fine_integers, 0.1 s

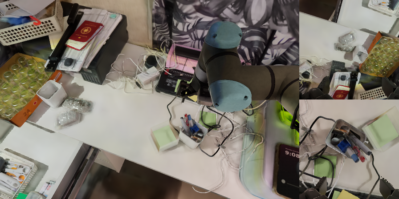R 511 -165 163, 3 0 -100, 15 99 1, 88. L 380 369 438, 49 1 -87, 1 100 2, 88. Camera 158 -2 762, 52 1 -86, 1 -100 0
51127,-16488,16267,2302,31051,65,8760,37997,36866,43758,151,26247,217,8759

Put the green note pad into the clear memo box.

54046,-22314,6450,2993,31191,-23,8757,37997,36865,43762,151,26246,217,8760
